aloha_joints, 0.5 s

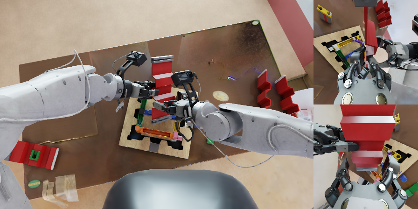R joints 32 -52 -44 -117 54 13 -5, 431 -5 235, 44 65 -62, 41 -76 -51, 101. L joints -46 -74 72 -98 -74 -32 -10, 455 33 255, 18 -74 -65, -44 -65 62, 3. Camera 190 16 1005, 28 1 -96, 4 -100 0
[-0.805, -1.298, 1.253, -1.711, -1.298, -0.552, -0.176, 0.03, 0.555, -0.913, -0.768, -2.035, 0.946, 0.224, -0.085, 0.84]

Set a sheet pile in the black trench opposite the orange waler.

[-0.805, -1.298, 1.253, -1.711, -1.298, -0.552, -0.177, 0.00, 0.600, -0.711, -0.822, -2.016, 0.918, -0.057, 0.135, 0.85]
